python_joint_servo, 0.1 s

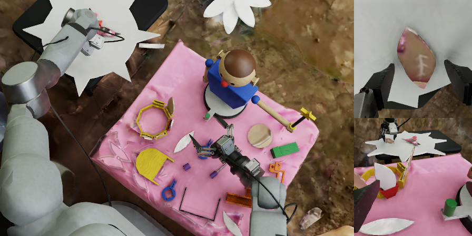R joints -47 69 -11 72 16 9 -47, 429 121 115, 19 94 -27, 98 -20 0, 100. L joints 24 -45 22 -28 42 8 58, 374 728 -28, -15 47 -87, -95 -30 0, 60. Camera 158 -1 1275, 20 16 -97, 64 -77 0
right.servo_j([-0.815, 1.201, -0.192, 1.255, 0.280, 0.158, -0.820])
right.gripper.move(0.100)
left.servo_j([0.416, -0.777, 0.376, -0.491, 0.732, 0.132, 1.018])
left.gripper.move(0.060)

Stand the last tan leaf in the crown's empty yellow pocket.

left.servo_j([0.412, -0.789, 0.380, -0.461, 0.736, 0.114, 0.998])
left.gripper.move(0.061)
